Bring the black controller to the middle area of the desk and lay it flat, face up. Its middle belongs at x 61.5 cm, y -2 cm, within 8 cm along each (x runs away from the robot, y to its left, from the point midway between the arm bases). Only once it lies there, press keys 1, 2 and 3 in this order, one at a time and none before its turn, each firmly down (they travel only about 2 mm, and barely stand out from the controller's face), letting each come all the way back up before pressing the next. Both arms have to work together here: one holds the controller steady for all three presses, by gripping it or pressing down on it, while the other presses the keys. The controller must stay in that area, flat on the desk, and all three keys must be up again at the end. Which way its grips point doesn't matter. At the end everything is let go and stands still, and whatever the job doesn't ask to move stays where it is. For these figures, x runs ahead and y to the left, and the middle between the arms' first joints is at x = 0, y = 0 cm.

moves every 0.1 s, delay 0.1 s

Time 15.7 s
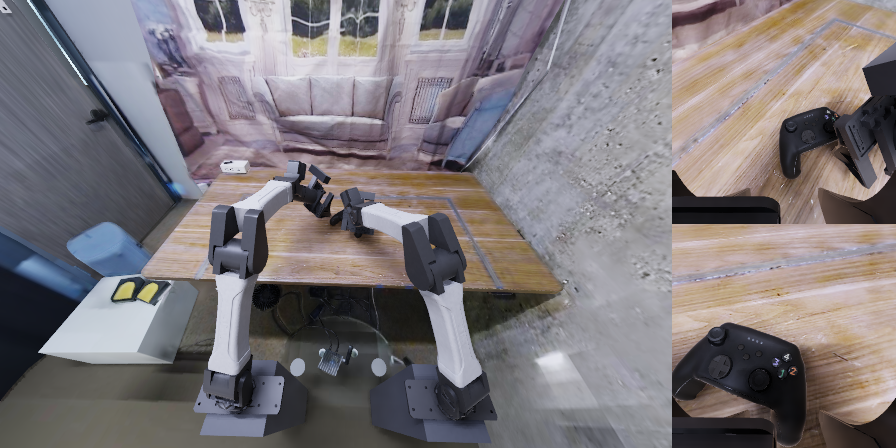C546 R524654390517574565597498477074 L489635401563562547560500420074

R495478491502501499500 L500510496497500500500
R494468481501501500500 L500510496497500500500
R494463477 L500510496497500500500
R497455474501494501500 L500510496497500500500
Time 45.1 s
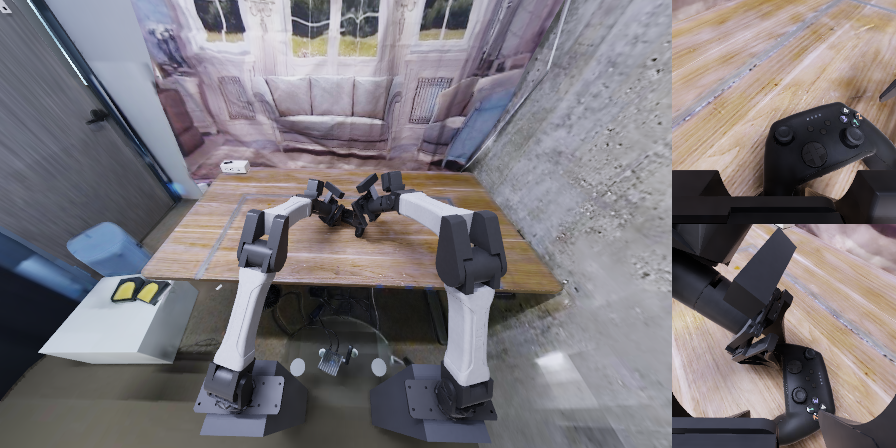C546 R522638391436561547560500580074 L502656406563563546560498420041

R500500503 L499505499
R501499502 L499505499
R501499502 L499505499
L499505499
L500505499
L500504499
L499504499
L499504499
L499504499
R500503500 L499504499
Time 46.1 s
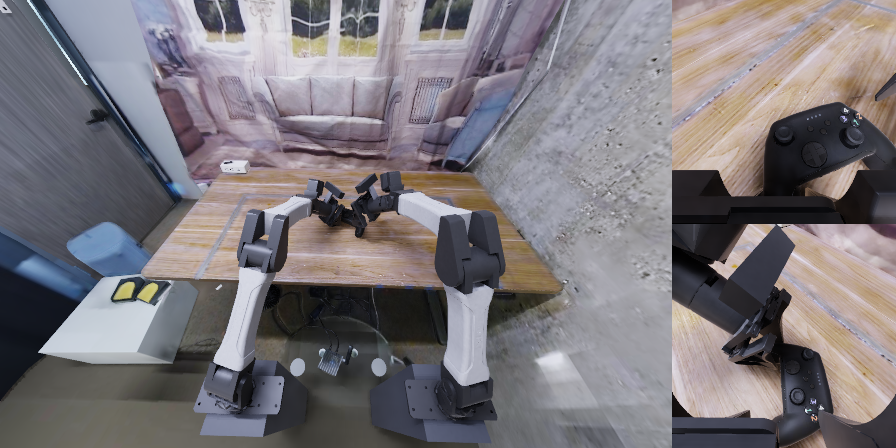C546 R522638392437561548560499580074 L502656406563563546560498420041

R500506498498500500500 L499504499
R500509496 L499504499
R500512495496500499500 L500504499
R500512494496500499500 L500504499
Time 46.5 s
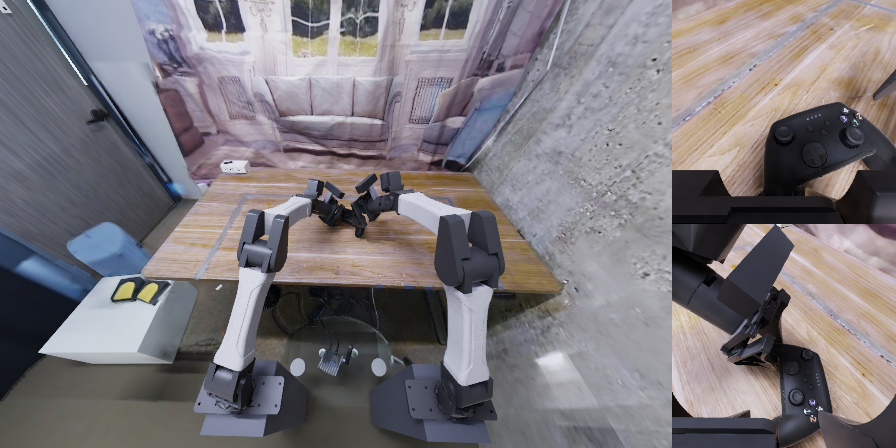C546 R522639392437561548560499580074 L502656406563563546560498420041

R500514494496500499500 L499504499
R500514494495500500500 L499504499
R501514494495500500500 L499504499
R500515494495500500500 L500504499
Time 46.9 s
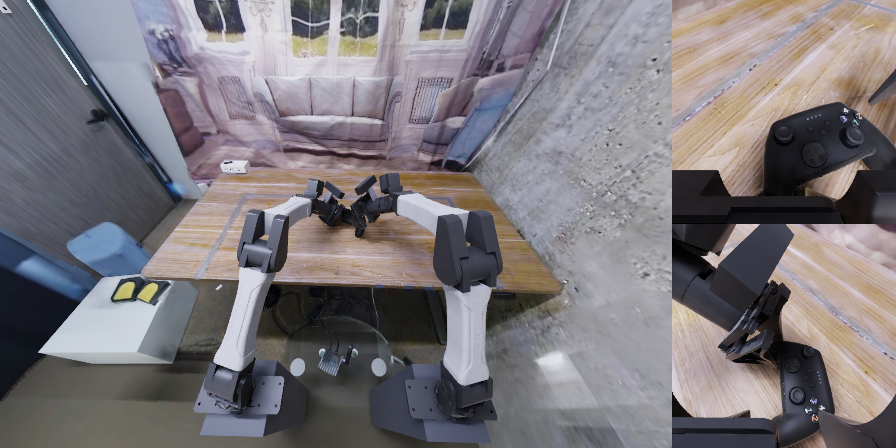C546 R522641392437562547560500580074 L502656406563563546560498420041

R500515494495500500500 L499504499
R501513494496500500500 L499504499
R501513494496500500500 L499504499
R500514494496500500500 L500504499
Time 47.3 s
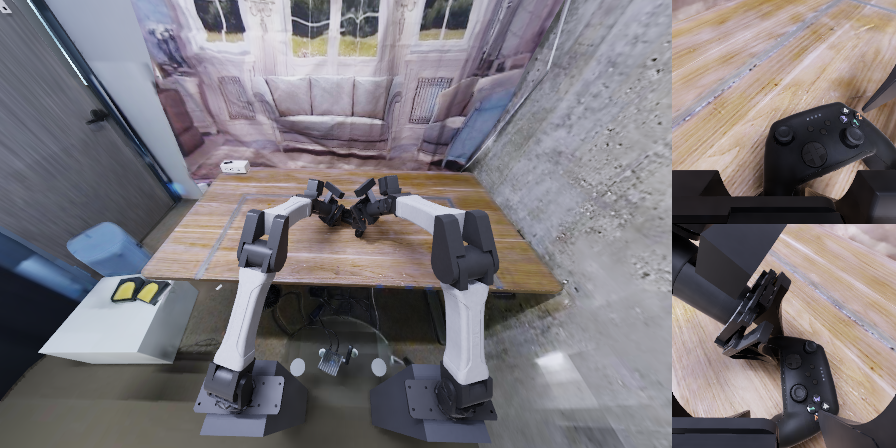C546 R522644392437563546560501580074 L502656406563563546560498420041

R501514493495500500500 L500504499
R501516493495500500500 L499504499
R501516493495500500500 L499504499
R501515493495500500500 L499504499
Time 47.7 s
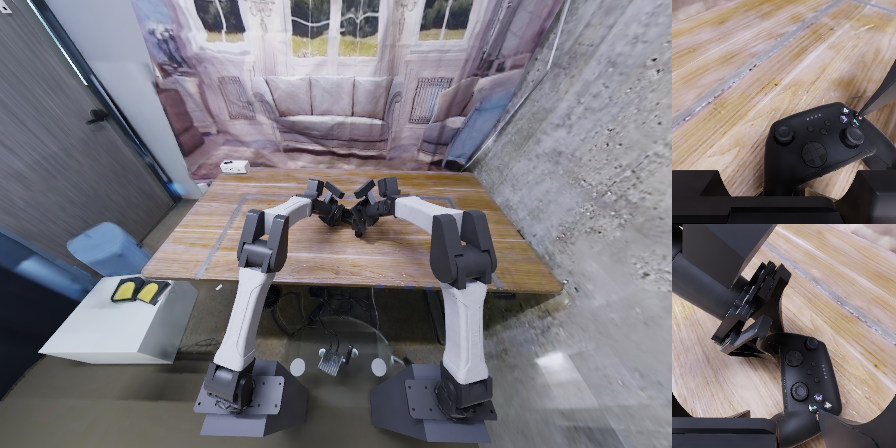C546 R522646392438564545560502580074 L502656406563563546560498420041

R501517492495500499500 L499504499
R501519492494500499500 L499504499
R501521492494500499500 L499504499
R501524491493500499500 L499504499
R500500500500500500500 L499504499
L500504499
L500504499
L499503499
R500479501504500501500 L499504499
R499457502509500502500 L499504499
R499464492503499502500 L500503499
R499470484498498502500 L500503499
R499476481496498502500 L499503499
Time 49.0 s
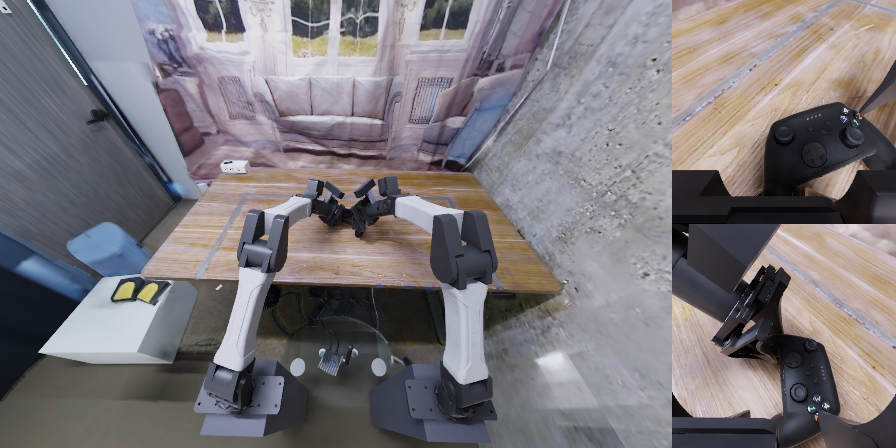C546 R522643392438563546560501580074 L502656406563563546560498420041

R496481488498498501500 L499504499
R494481495 L499504499
R492480502502499502500 L500504499
R492482504503499502500 L500504499
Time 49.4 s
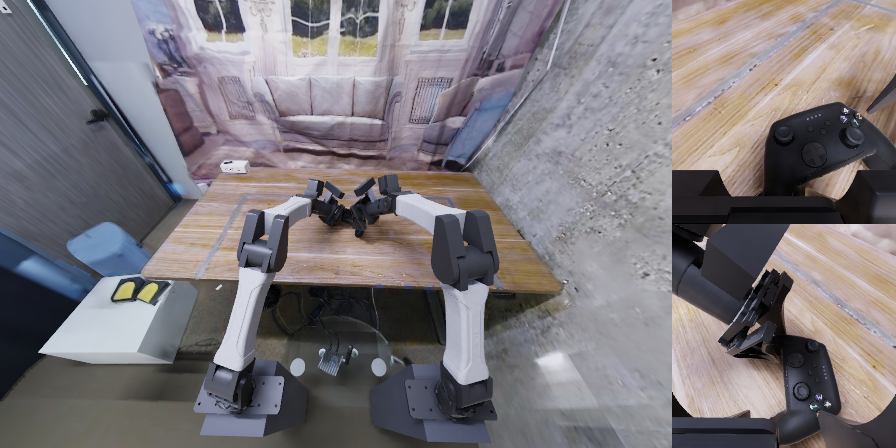C546 R521640393437562546560501580074 L502656406563563546560498420041

R495491500 L499503499
R496496500 L499503499
R496496503501500501500 L499503499
R495497505 L500503499
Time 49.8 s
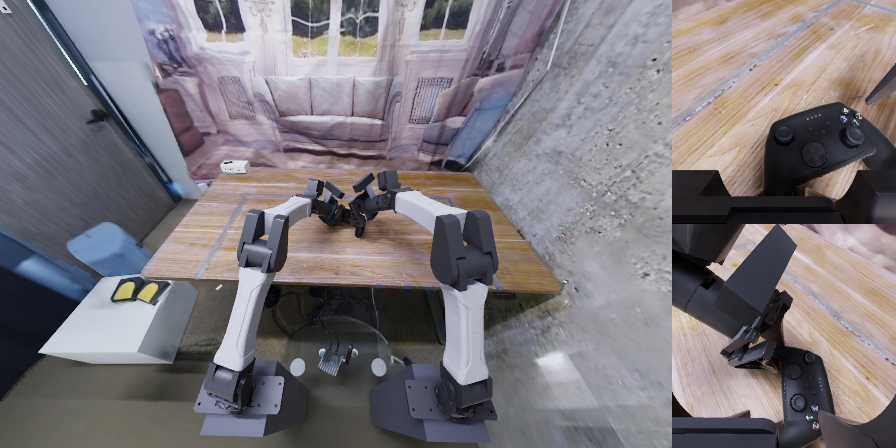C546 R520638394437561548559499581074 L502656406563563546560498420041

R494501505500501500500 L499503499
R495502504 L499503499
R497502501 L499503499
L500503499
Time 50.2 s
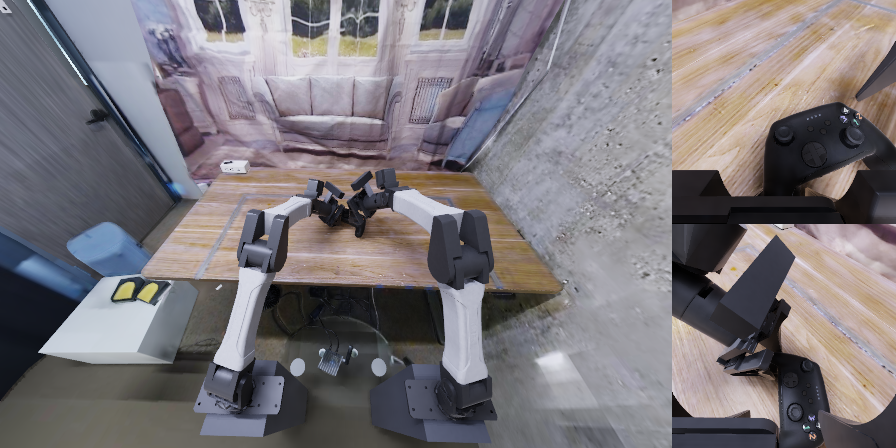C546 R518638395437561548559498581074 L502656406563563546560498420041

L500503499
L500503499
L499503499
R500501498 L499503499
R500501498 L499503499
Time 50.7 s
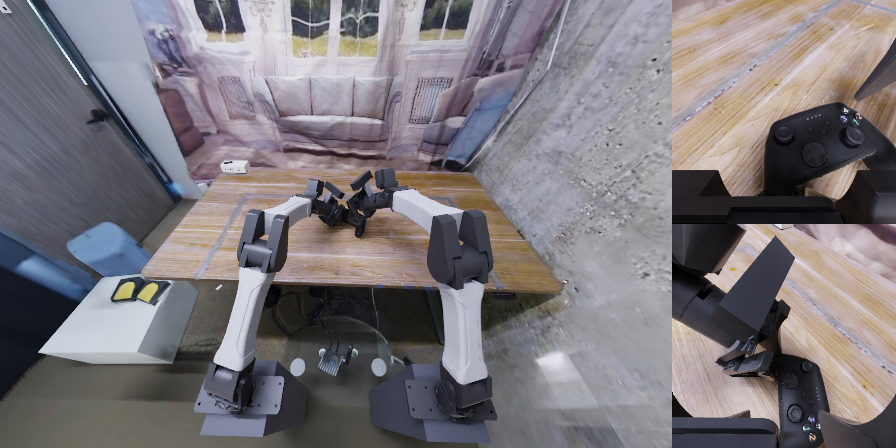C546 R518638396437561548560498580074 L502656406563563546560498420041

L500503499
R500502499 L500503499
L499503499
R500502499 L499503499
L499503499
L499503499
L499503499
L500503499
L500503499
L500503499
L499503499
L499503499
L499503499
L500503499
L500503499
L499503499
L499503499
L499503499
R500503498 L500503499
R501506497499500500500 L500503499
R501509496498499500500 L499503499
R501512495497499499500 L499503499
R501513494496499499500 L499503499
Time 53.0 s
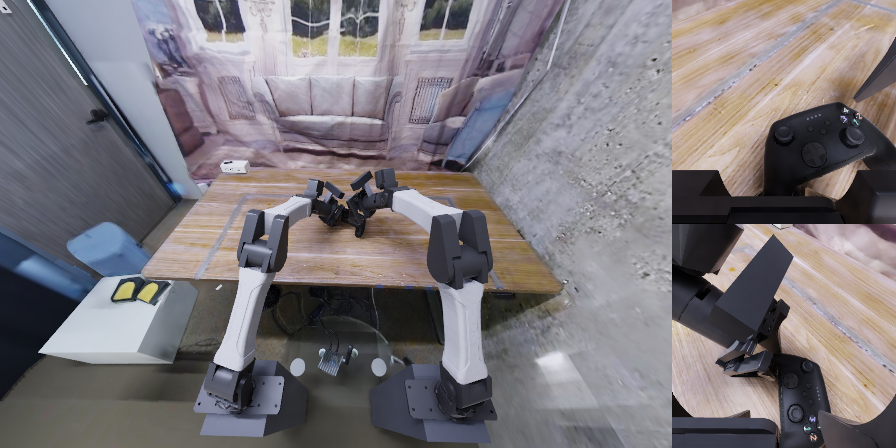C546 R518639396437561548560499580074 L502656406563563546560498420041

R501514494496499499500 L500503499
R501514494496499499500 L500503499
R501512495497499500500 L499503499
R501512495497499500500 L499503499
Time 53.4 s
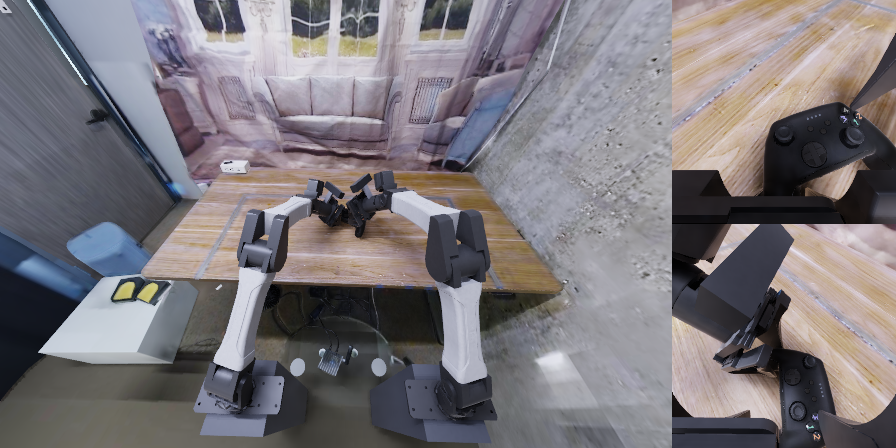C546 R518642395437563546560501580074 L502656406563563546560498420041

R501513495497499500500 L499503499
R501514495497499499500 L500503499
R501515495497500499500 L500503499
R501515495496499499500 L500503499
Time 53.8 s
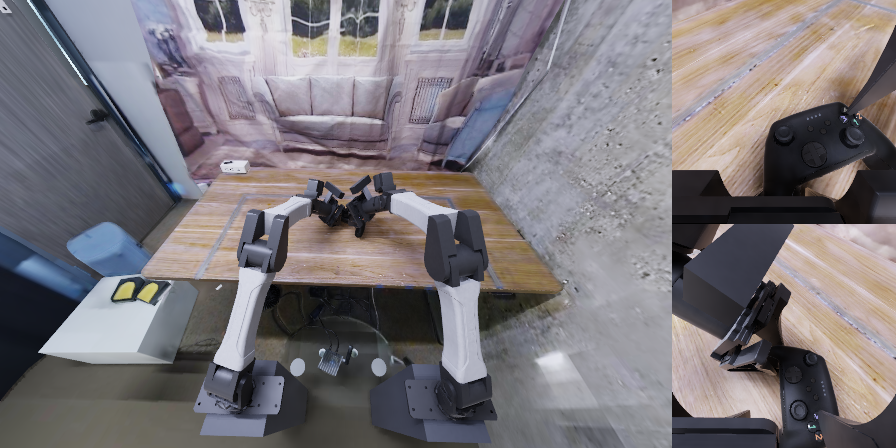C546 R518644395438564546560502580074 L502656406563563546560498420041

R501514495497499500500 L499503499
R501515495497500499500 L499503499
R501514495497499499500 L499503499
R501514495497499499500 L499503499
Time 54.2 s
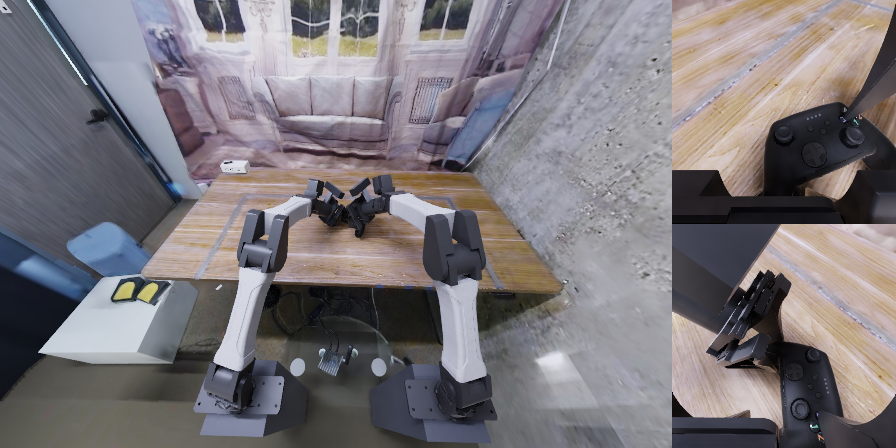C546 R518646395438564545560503580074 L502656406563563546560498420041

R501517494496500499500 L499503499
R501520494496499499500 L500503499
R501522494495499499500 L500503499
R501524493495500499500 L499503499
R500500500500500500500 L499503499
L499503499
L500503499
L500503499
R500486501503500501500 L500503499
R500471501506500501500 L499503499
R500469501506500501500 L499503499
R506458496506500501500 L499503499
R513445491507500501500 L500503499
R513446491507500501500 L500503499
R521445485505500501500 L501486505504500498490
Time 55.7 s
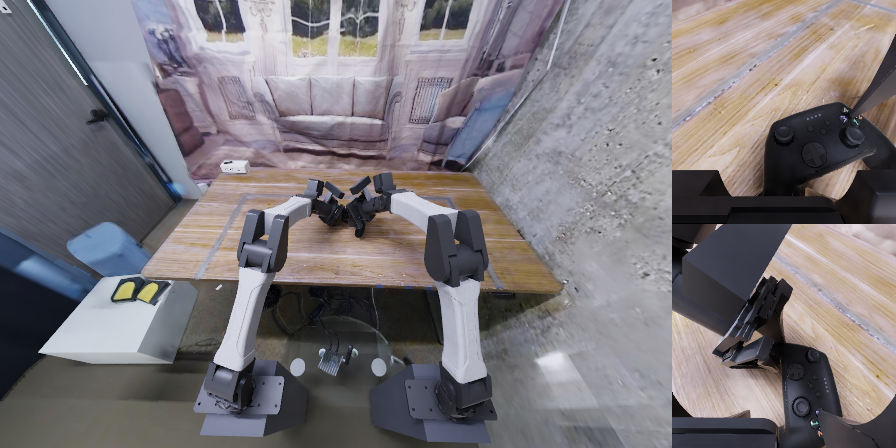C546 R519639393438563546560501580074 L502656406563563546560498420041

R529451479 L503469511508501496490
R537458472499499500500 L503468510508501496534
R539460468497498500500 L504467509508501497534
R527469471498497500500 L506467509508502497533
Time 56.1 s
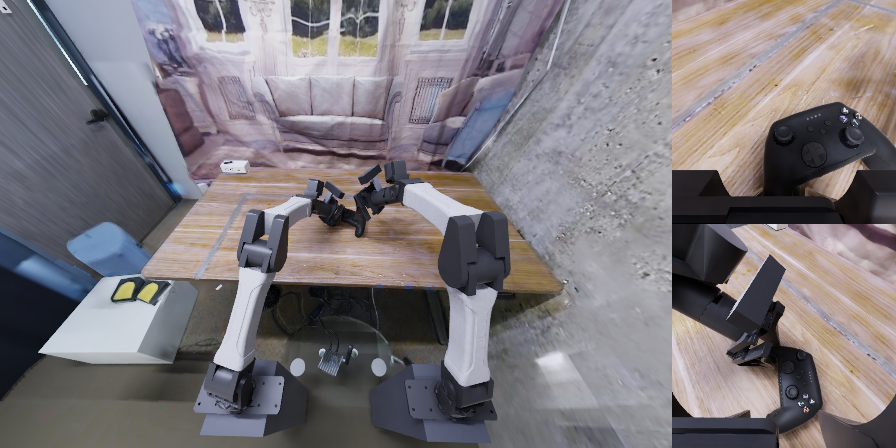C546 R528628390439563548563500578074 L502656406563563546560498420062

R522468469498496501500 L505466509507502497512
R522465468498495501500 L505464509507501497500
R518468471499495501500 L505463509507501496500
R512471478501496501500 L506461509507501496500
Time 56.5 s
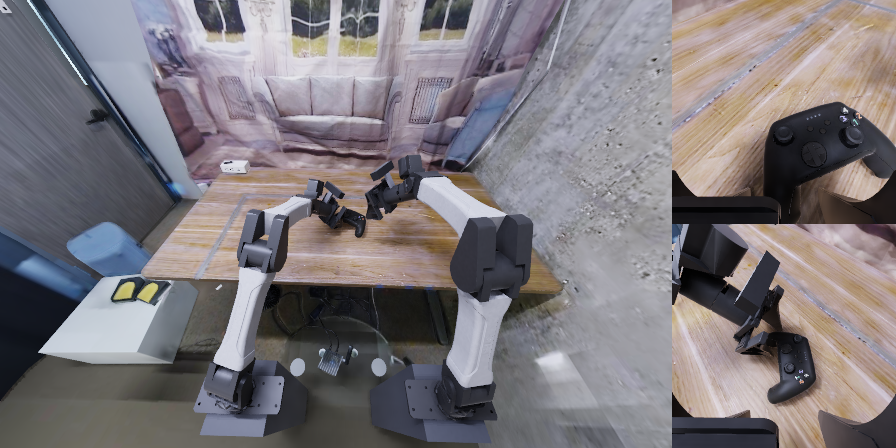C546 R535623383440567544562505578074 L502656406563563546560499420073

R507474487503496502500 L505460509507501496500
R502476491504496502500 L496453499505501497500
R501476493505496502500 L486447490503500498500
R501475495506497502500 L487447490503501498500
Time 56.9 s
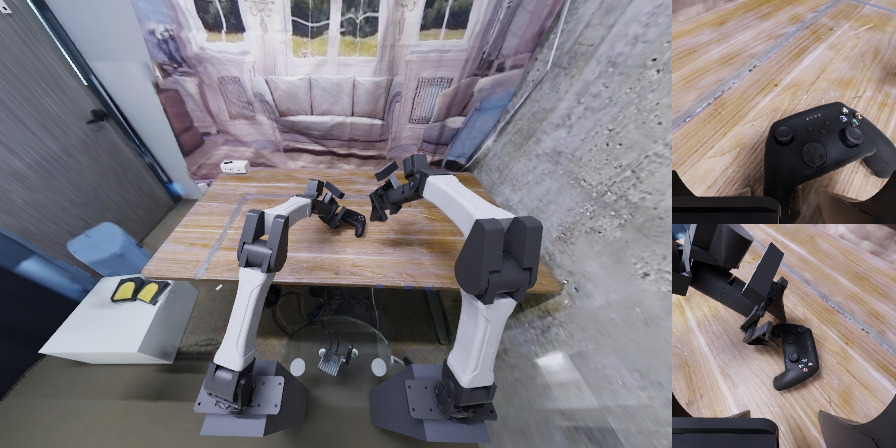C546 R536624382440568542562506578074 L501656405563564545560498420073

R501474496506497502500 L480440485502500499500
R501474496506497502500 L477435484503500498500
R501474496506497502500 L482443485502501498500
R501475497506497502500 L483442486503501498500
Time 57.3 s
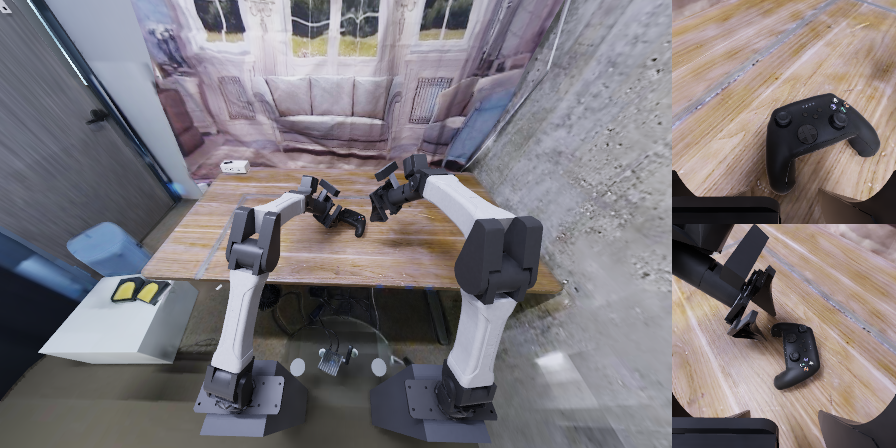C546 R536623381440568542562506578074 L494648400561566544561497421073

R501475497506497502500 L485444487504502497500
R501476497506498502500 L486445484503502497500
R502478498506498502500 L490449488503502497500
R502480497505498502500 L492450491504502497500
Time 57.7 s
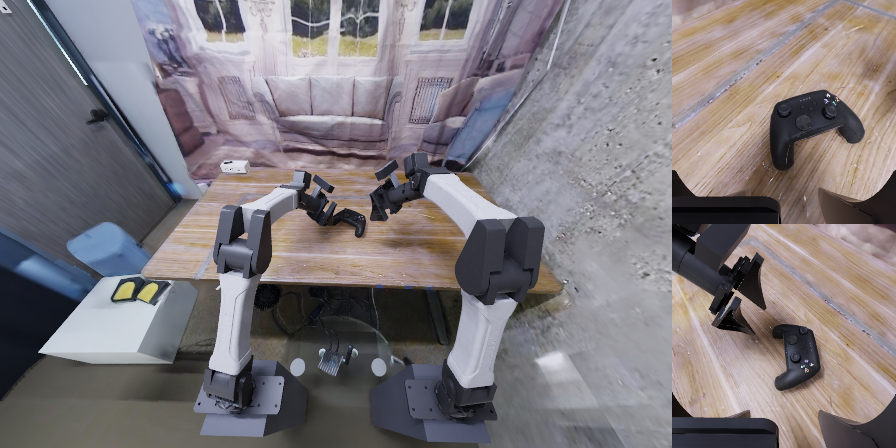C546 R536622381439568542561506579074 L490643397560567544561497421073

R502481498505498502500 L493452491504502497500
R502482498505499502500 L494452491504502497500
R502482498505499502500 L493450492505501496500
R502483498505499502500 L494450493506501496500
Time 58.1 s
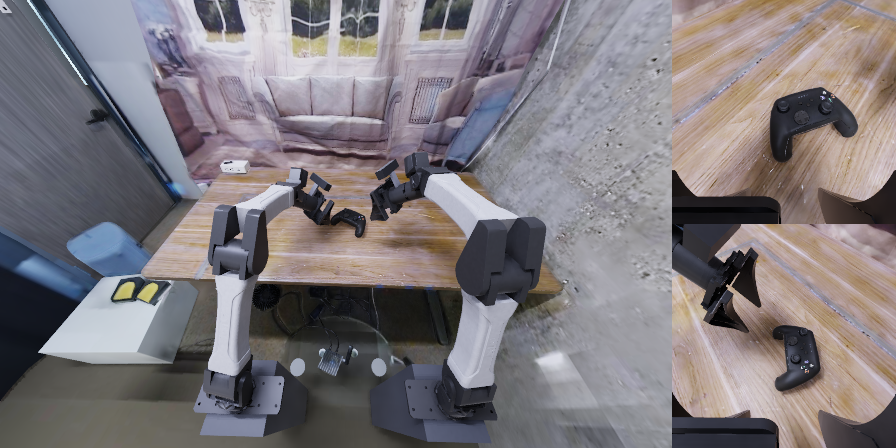C546 R536621381439567542561505579074 L488641395560568542561496421073

R502483498505499502500 L494451493506501496500
R502484498504499502500 L495453493506502496500
R502484498504499502500 L495456492505502497500
R502484498504499502500 L496459493505501497500
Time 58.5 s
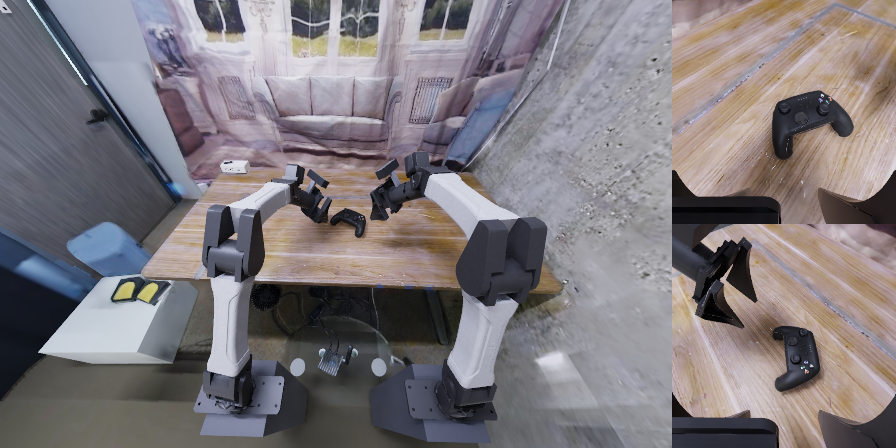C546 R536621381439567542561505579074 L486637395561567543561497420073

R502484498504499502500 L497461493504501497500
R502484498504499502500 L499462495505501497500
R502486498504499501500 L499462496505501497500
R501490498503499501500 L499462496505501496500
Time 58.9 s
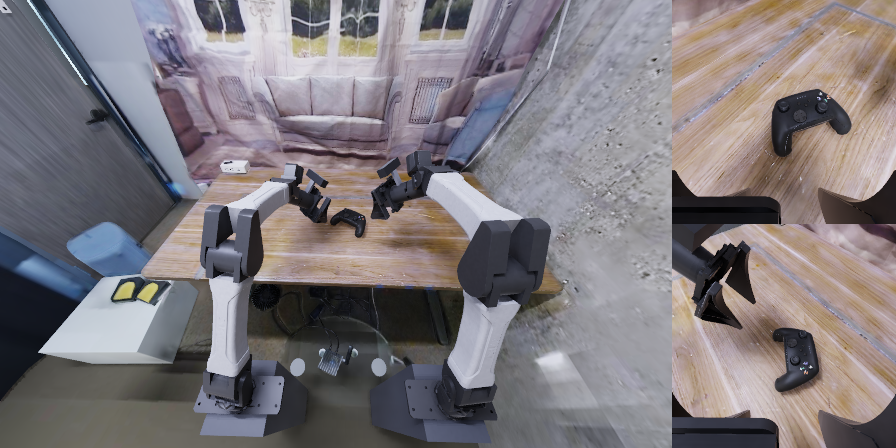C546 R537618381438565544561504579074 L486637394561567543560496420073

R499497499 L499462496505501496500
R499503500 L499462496505501496500
R500505500 L499462496505501497500
R500505500 L499462496505501497500
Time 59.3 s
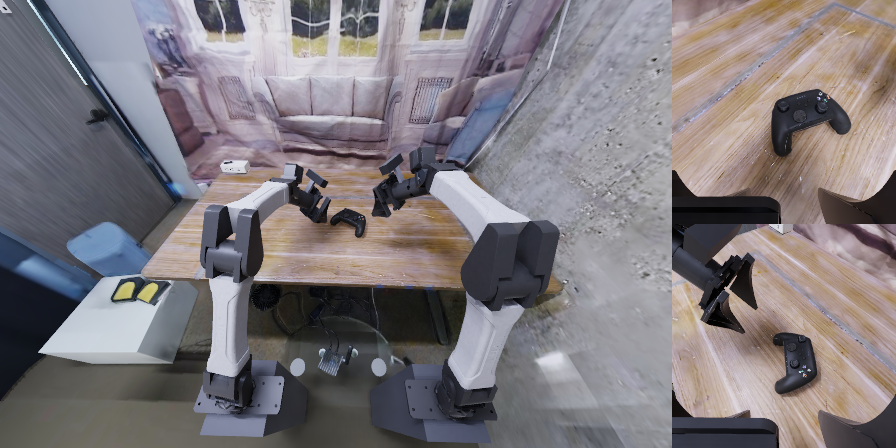C546 R536616381437564545560503580074 L486636394561567542560496420073

R500505500 L500464498506501497500
R500505500 L500468499505501497500
R500505500 L500472499505501498500
R500505500 L500473499504501498500
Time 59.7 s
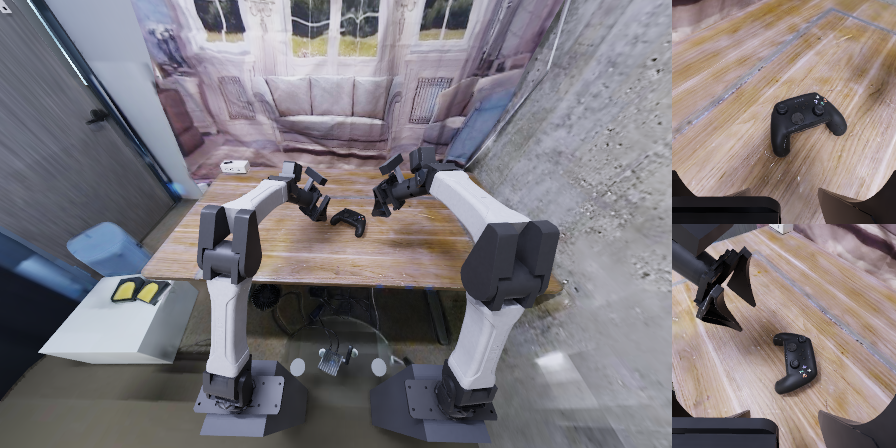C546 R536616381437564545560503580074 L486634393562566543560496420073

R500505500 L500473499504501498500
R500505500 L500473499504500498500
R500505500 L500472500505500498500
R500504500 L500472500505500498500
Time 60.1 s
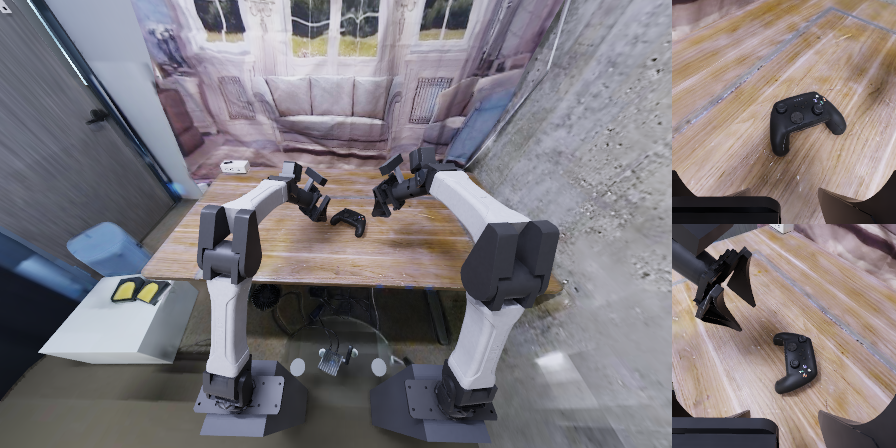C546 R536616380437564544560503580074 L486634393561566543560496420073

R500503501 L500472500505500498500
R500502502 L500472500505500498500
R500501502 L500472500505500498500
R500501502 L500472500505500498500
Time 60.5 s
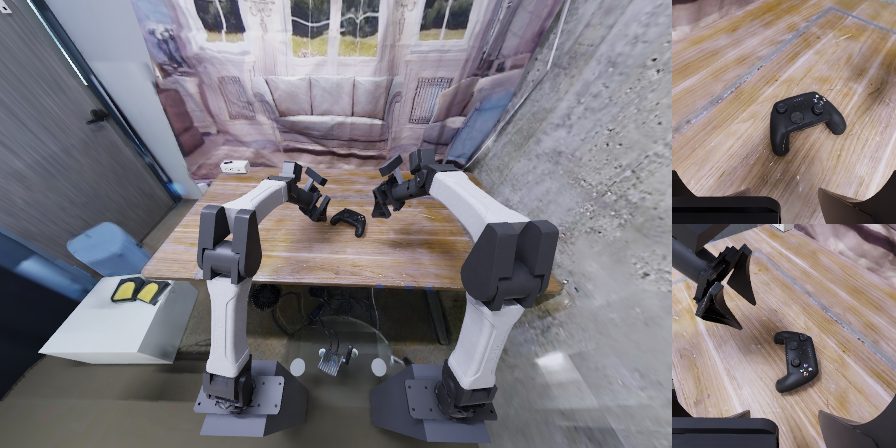C546 R536617380437564544560504580074 L486633393562566543560496420073

R500501502 L500474500505500498500
R500501502 L500482501503500498500
R500501502 L500492501
R500501502
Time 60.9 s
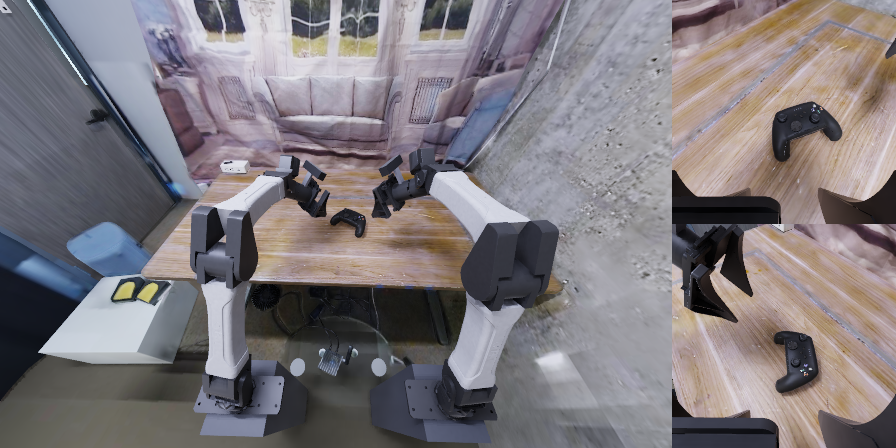C546 R536617380437564544560503580074 L485627393562563546560499420073

L500502501
L500502501
L501502501
L501502501
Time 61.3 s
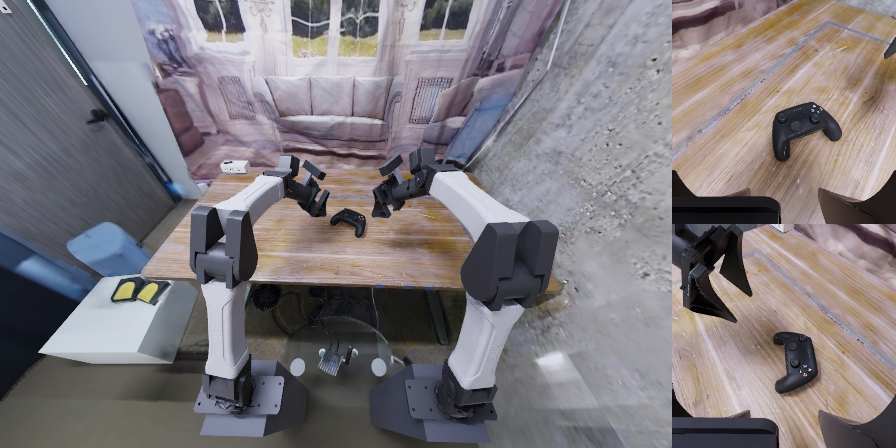C546 R536616381437564544560503580074 L485627393563563546560499420073

L500502501
L500502501
L500502501
L500502501
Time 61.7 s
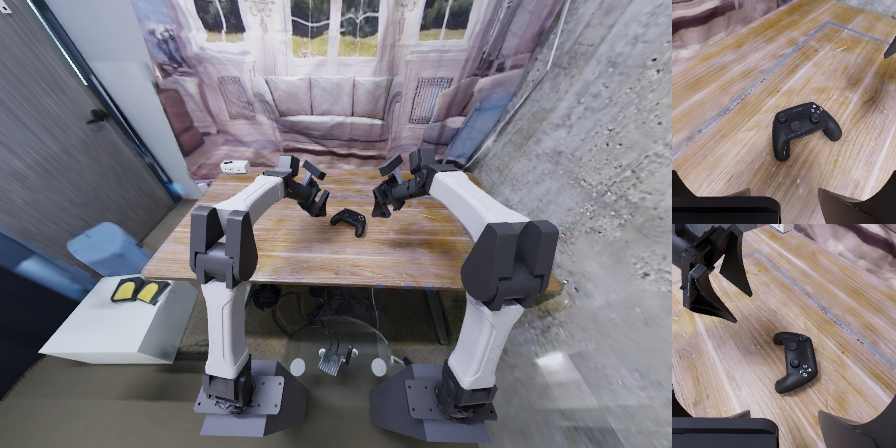C546 R536616381437564544560503580074 L485627393563563546560499420073

L501502501
L501502501
L501502501
L501502501
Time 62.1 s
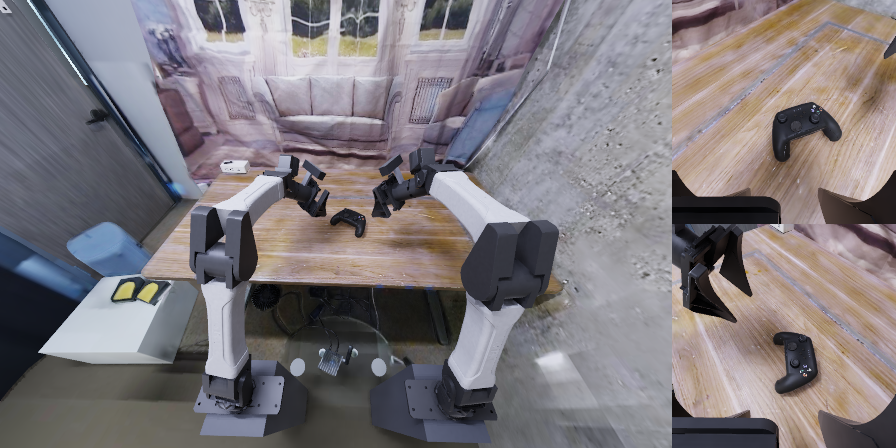C546 R536616381437564544560503580074 L485626393563563546560499420073

L501502501
done
